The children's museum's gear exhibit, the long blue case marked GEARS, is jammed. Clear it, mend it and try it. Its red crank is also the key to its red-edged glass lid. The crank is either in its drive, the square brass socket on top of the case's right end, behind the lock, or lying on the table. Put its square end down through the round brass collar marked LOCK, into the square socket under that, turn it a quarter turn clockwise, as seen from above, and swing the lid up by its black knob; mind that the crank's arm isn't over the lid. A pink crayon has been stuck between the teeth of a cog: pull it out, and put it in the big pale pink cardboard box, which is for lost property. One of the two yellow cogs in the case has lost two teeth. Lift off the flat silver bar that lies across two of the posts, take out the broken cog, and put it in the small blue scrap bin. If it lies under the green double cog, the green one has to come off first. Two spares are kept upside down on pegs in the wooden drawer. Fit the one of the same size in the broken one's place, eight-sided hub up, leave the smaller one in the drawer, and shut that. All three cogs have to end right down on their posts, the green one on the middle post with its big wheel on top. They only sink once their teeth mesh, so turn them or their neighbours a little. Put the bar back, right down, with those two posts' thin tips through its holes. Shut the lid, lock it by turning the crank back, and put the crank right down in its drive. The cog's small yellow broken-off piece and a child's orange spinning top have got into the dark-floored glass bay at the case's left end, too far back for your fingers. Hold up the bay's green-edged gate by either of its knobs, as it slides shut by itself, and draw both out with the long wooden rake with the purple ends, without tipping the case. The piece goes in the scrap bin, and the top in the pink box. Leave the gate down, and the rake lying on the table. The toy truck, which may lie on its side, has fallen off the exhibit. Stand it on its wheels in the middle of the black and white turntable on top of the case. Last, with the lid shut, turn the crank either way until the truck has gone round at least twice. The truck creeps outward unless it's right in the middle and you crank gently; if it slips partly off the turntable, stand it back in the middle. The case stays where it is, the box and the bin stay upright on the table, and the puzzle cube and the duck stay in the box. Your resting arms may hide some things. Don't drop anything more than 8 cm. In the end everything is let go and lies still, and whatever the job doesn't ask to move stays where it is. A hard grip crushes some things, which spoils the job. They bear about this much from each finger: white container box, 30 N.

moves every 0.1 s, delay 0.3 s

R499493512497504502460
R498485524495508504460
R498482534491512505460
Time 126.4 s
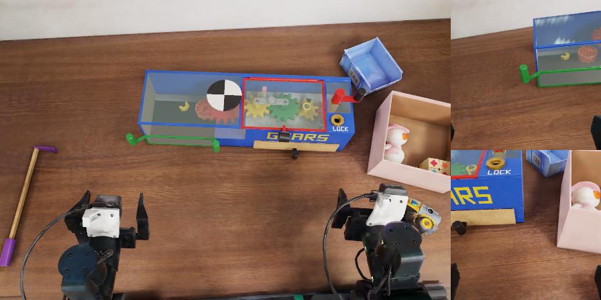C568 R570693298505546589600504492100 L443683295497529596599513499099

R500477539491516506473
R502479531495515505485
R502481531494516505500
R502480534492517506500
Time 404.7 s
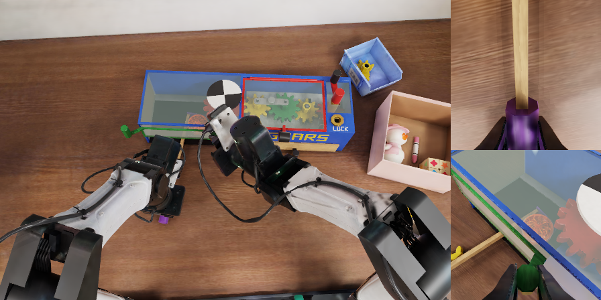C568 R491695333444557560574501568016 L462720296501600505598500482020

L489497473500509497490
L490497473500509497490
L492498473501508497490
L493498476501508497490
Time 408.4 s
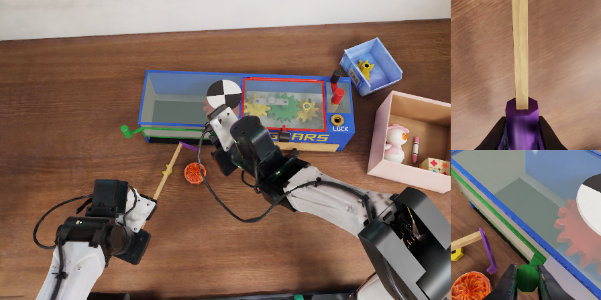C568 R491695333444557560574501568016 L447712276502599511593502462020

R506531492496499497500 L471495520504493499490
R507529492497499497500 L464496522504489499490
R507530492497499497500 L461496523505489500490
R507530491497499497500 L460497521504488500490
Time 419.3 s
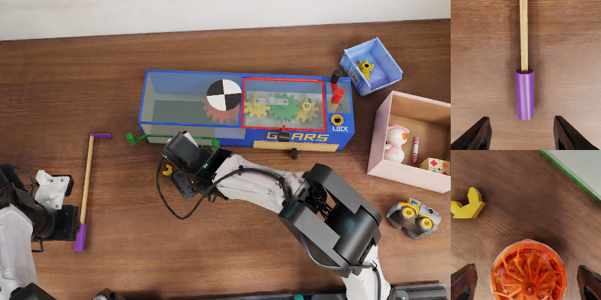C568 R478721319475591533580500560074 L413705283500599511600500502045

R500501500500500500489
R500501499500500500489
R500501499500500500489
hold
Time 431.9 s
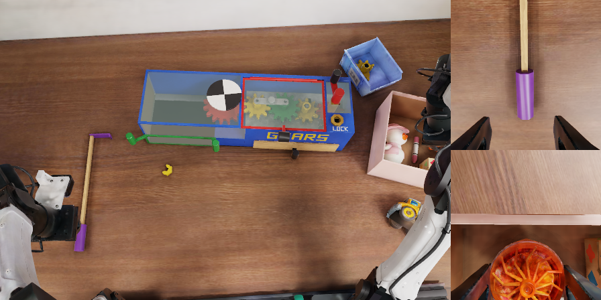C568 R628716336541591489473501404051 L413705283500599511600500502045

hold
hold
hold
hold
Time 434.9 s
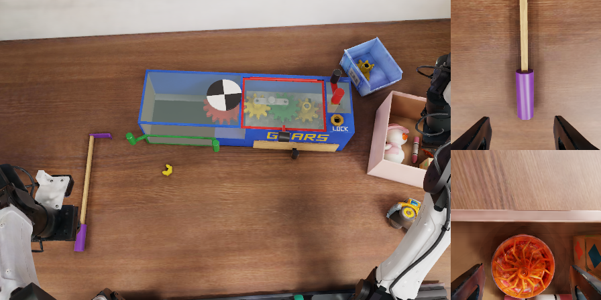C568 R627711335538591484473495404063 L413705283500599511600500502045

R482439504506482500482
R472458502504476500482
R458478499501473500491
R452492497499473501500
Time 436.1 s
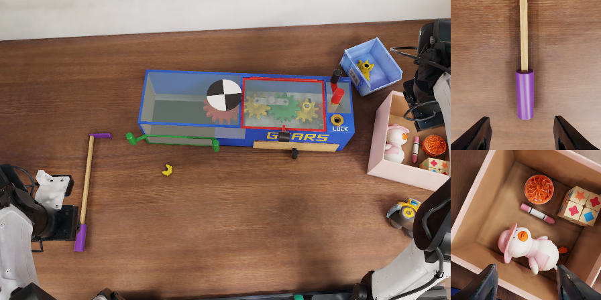C568 R603682336539591511519504402044 L413705283500599511600500502045

R460498491500480500500
R463498492500481500500
R461498492501481500500
R459499491501480499500
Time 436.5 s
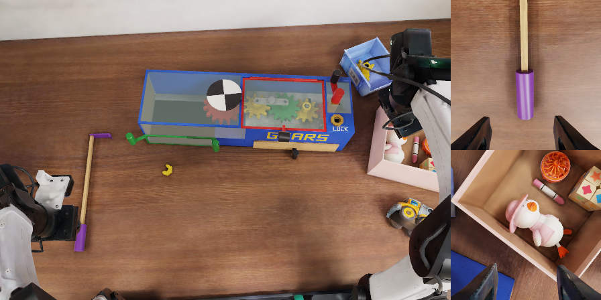C568 R588681334536591520540504408044 L413705283500599511600500502045

R462500490500481499500
R462499490500481500500
R461499491500480500500
R464500491500482500500
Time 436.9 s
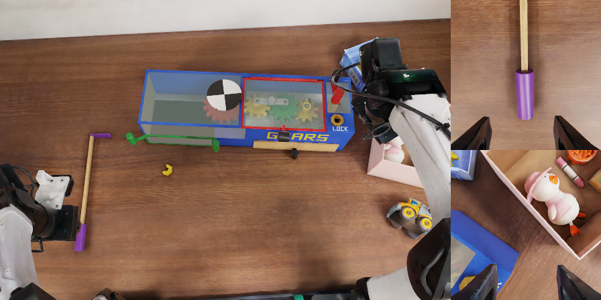C568 R577681333532591526554505416044 L413705283500599511600500502045

R462500491500481499500
R461501490500480499500
R464500490501482499500
R464500490501481500500
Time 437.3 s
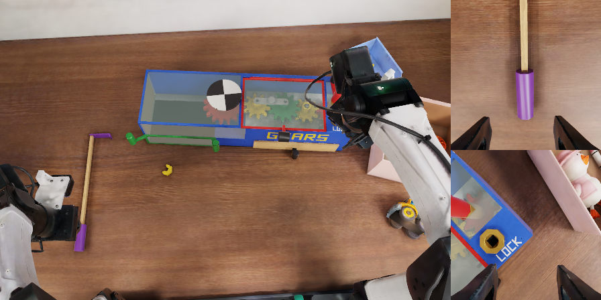C568 R564681331526591533570505429044 L413705283500599511600500502045

R462499490501480500500
R465500490500482500500
R463500493500482499500
R461500496500482499500
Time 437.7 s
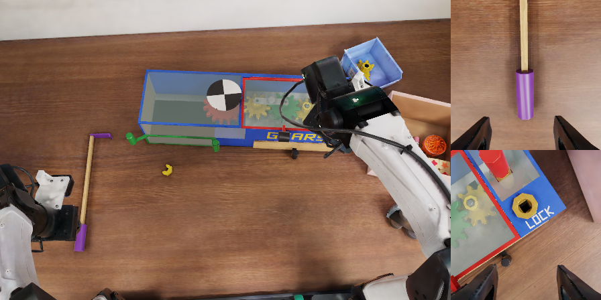C568 R551680330520590538583506444044 L413705283500599511600500502045

R459500499501481499500
R457500500501480500500
R455500498501479500500
R460500497500481500500
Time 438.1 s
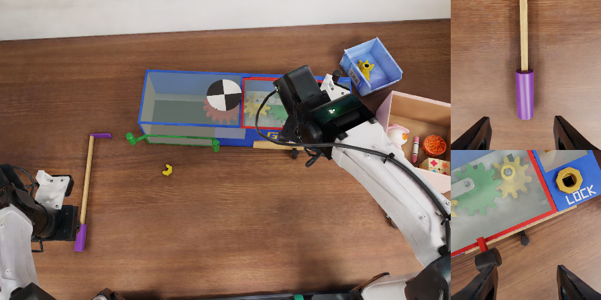C568 R540680328514590541590505457044 L413705283500599511600500502045

R458500496500481499500
R456500496501480499500
R459500496501481500500
R460500495501480500500
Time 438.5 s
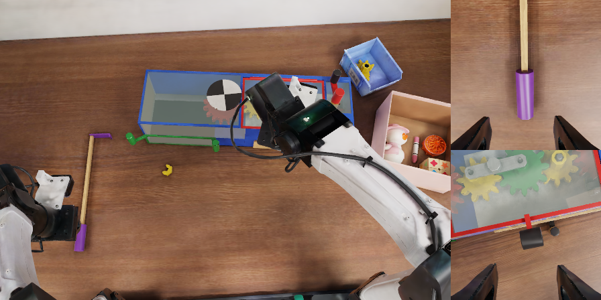C568 R527680327506590544597506475044 L413705283500599511600500502045

R458499495501479499500
R459500495500480499500
R458500494500480499500
R456500494501479500500
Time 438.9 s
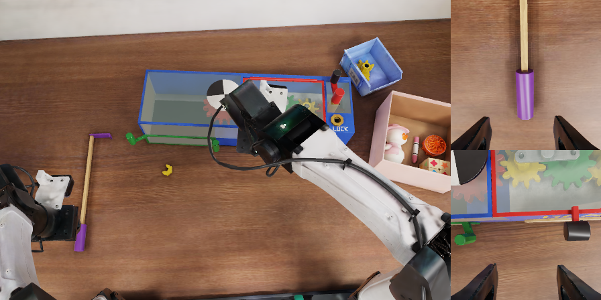C568 R515680326498589545600506493044 L413705283500599511600500502045

R459500494501481500500
R458501493501480499500
R456501493501479499500
R459501493501480500500
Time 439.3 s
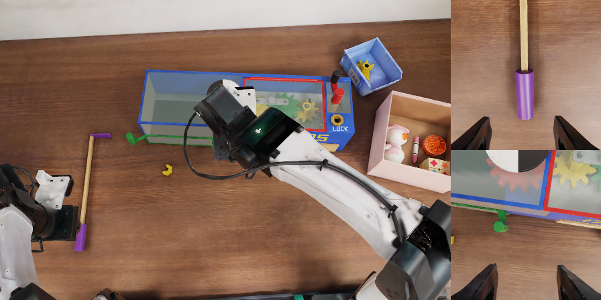C568 R500680324489589545599506514044 L413705283500599511600500502045

R458501492500479499500
R456501492500478499500
R461501491500480499500
R461504488499478498500
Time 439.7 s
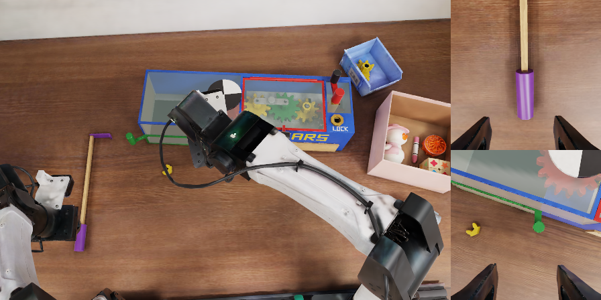C568 R488680323481588543595505531044 L413705283500599511600500502045

R459504487499477497500
R464504488499479497500
R463509489500478499500
R460511493501476501500
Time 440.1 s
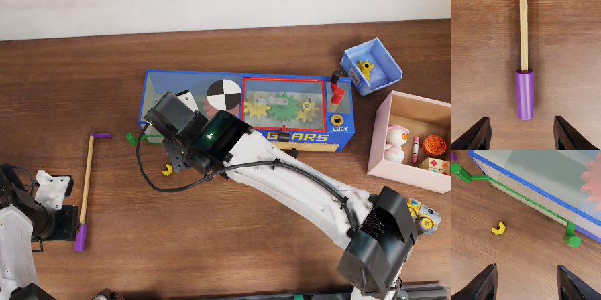C568 R475679321474588540588504548044 L413705283500599511600500502045

R467510495502480501500
R482522494500481499500
R495532495499482498500
R504545496498482496500
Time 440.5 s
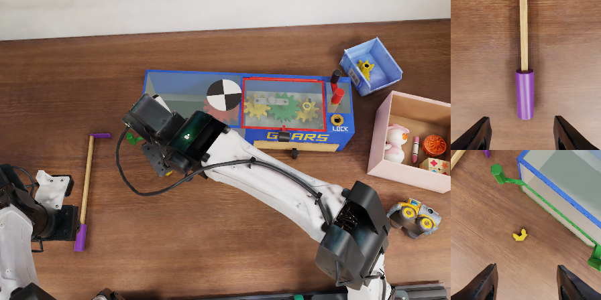C568 R466681320468588536579503562044 L413705283500599511600500502045

R509544494496485494500
R509544497497484496500
R505544498498482498500
R505547495498481497500
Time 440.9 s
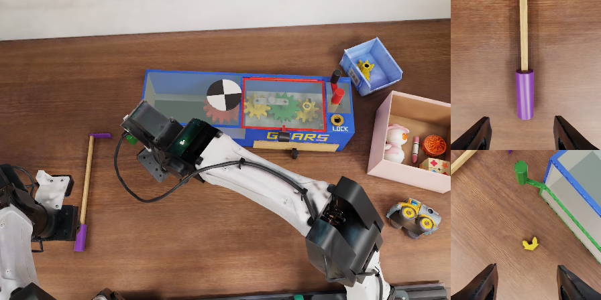C568 R463691319463588530567502574044 L413705283500599511600500502045

R505537493497485496500
R505532493498487497500
R505527495498489498500
R507529496498490497500
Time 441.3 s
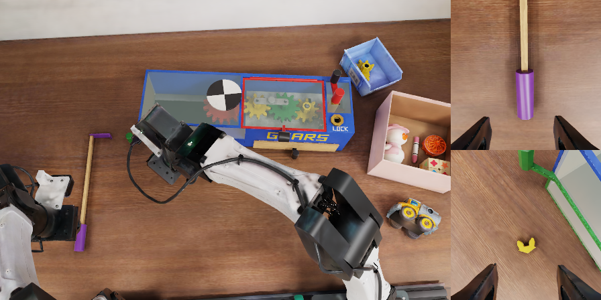C568 R463701320460588526556501583044 L413705283500599511600500502045

R507529497498491497500
R506527496498492497500
R506524496498493498500
R506522496498494498500
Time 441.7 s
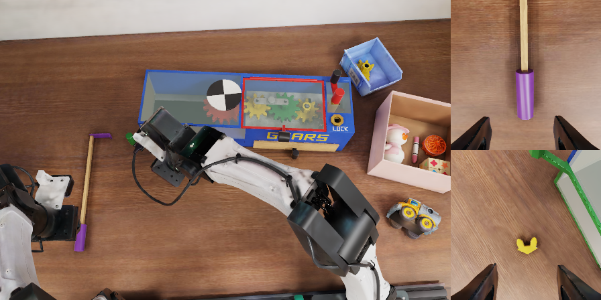C568 R463704321458588524550500587044 L413705283500599511600500502046

R507522496498494498500
R507523496497494498500
R507521495497495498500
R506518495497496498500
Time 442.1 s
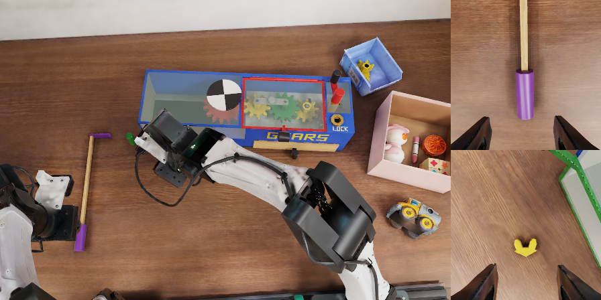C568 R463708321458588523546499589044 L413705283500599511600500502046

R506515495497497498500
R505514495497498499500
R505513495497498499500
R505513495497498499500
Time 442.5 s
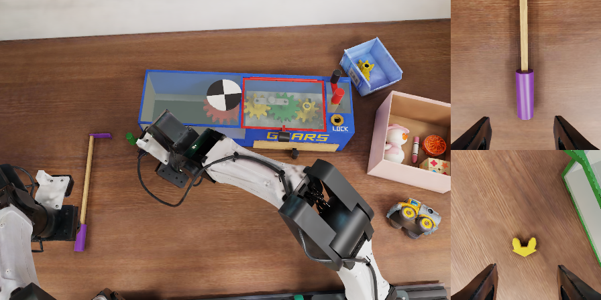C568 R464710321458588521544499590044 L413705283500599511600500502046

R505511496498498498500
R503507497
R501503499
hold
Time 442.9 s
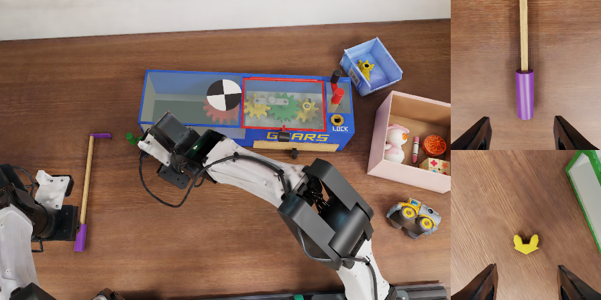C568 R465712320458589520543500590044 L413705283500599511600500502046

hold
hold
hold
R489499501501500502500
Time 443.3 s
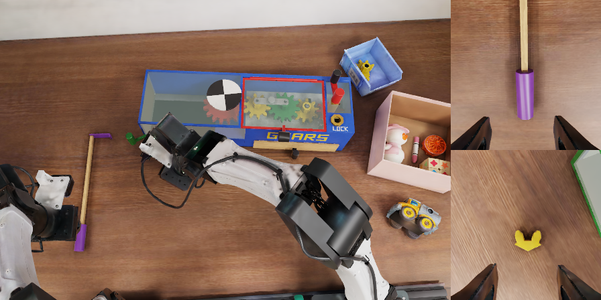C568 R465714320459589519542500591044 L413705283500599511600500502046

R478498501502500504500
R477505503502501503500
R478506505502501503500
R482501503502501502500
R487501502
R490499502501501501500
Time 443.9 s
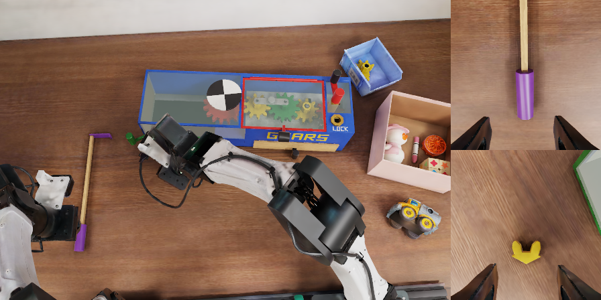C568 R463717321458589519542500591044 L413705283500599511600500502046

R492501502
R493501501
R493501502
R495501502501500500500
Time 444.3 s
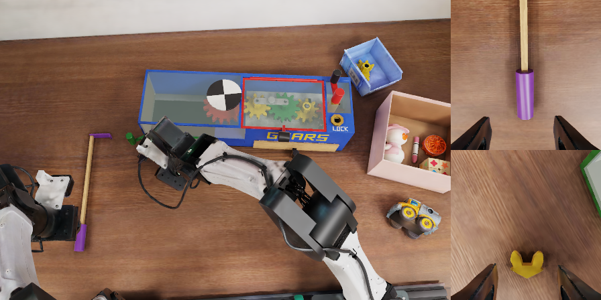C568 R462721322458589519542501591044 L413705283500599511600500502046

R497503501
R497504501
R496500501
R496500500
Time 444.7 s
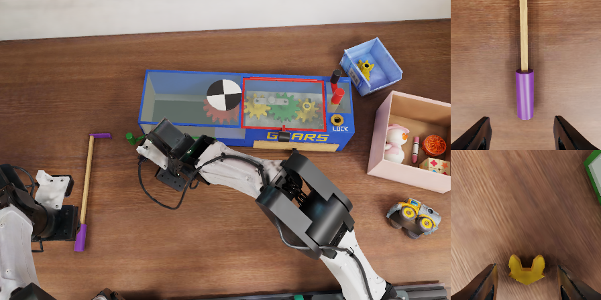C568 R461724322459589518542501591044 L413705283500599511600500502046

R496500500
R496500500
R497500500
R496500499
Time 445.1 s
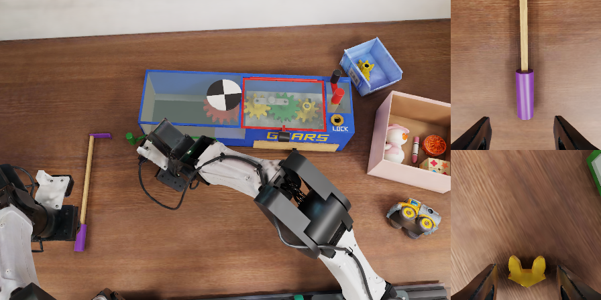C568 R461724322458589519542501591044 L413705283500599511600500502046

R497500500
R498500501
R498500501
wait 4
R499500499499500500469
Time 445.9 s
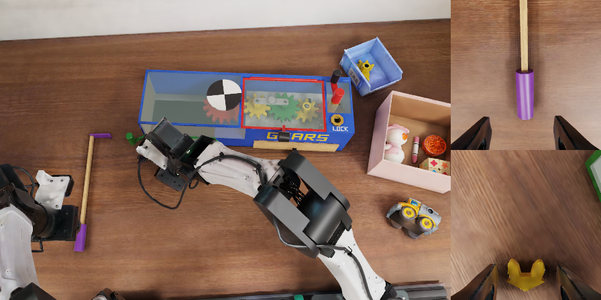C568 R461724322458589519542500591044 L413705283500599511600500502046

R499500499499500500469
R500500498499500500486
R501500498499500499489
R501500498499500499489
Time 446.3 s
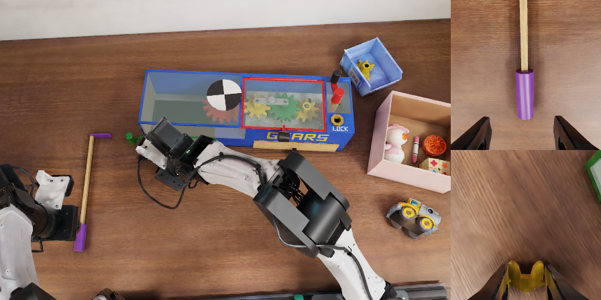C568 R460724323458589519542500591025 L413705283500599511600500502046

R501500499499500500489
hold
hold
hold
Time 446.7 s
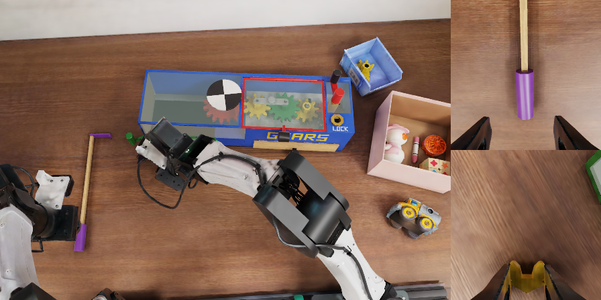C568 R461724323458589519542500591025 L413705283500599511600500502046

hold
R507487498
R514475496499500499490
R514460498500500501490
R510445503503499504490
R511434509505500507490
R517427514505502508490
R527423521506505508490
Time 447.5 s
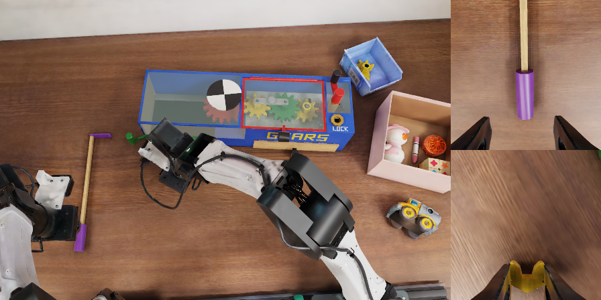C568 R465721319463592515542502591025 L413705283500599511600500502046

R534421525506507508490
R537419526507508508490
R522435521507505508490
R522435521508504508490
